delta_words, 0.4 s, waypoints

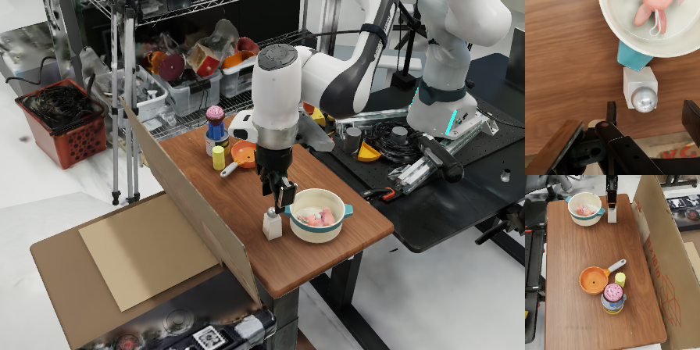R 29 749 775, 0 100 0, 42 0 -91, 58. Camera 854, 0 66 75, 100 -1 0

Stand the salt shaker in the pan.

R left 1 down 35 near 1 tipaway 0 close 1
